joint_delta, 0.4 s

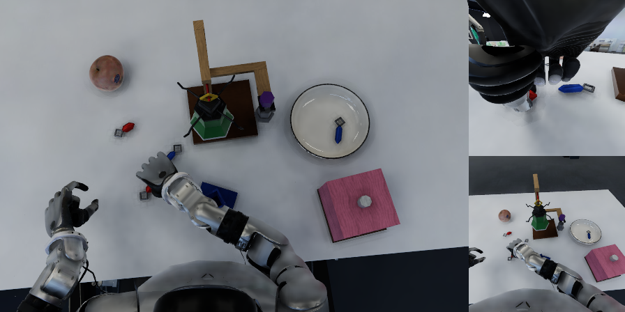R joints -29 5 59 20 -64 17 33, 257 143 9, -10 14 -99, -73 -69 -2, 15, tips -11 -81 135, -10 -109 133, 0 -77 86, 15 -79 83, 27 -83 74. L joints 38 62 -1 -40 -22 41 23, 220 258 76, 46 -49 -74, 73 68 0, 27, tips 0 77 133, -3 117 132, 6 81 80, 21 84 75, 35 84 71. Camera 69 -38 956, 26 0 -97, -1 -100 0

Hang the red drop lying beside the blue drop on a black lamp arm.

R473491487402491534604491t500501500i500499500 L500500500500500500500504t500501500i500499500m500500500r500500500
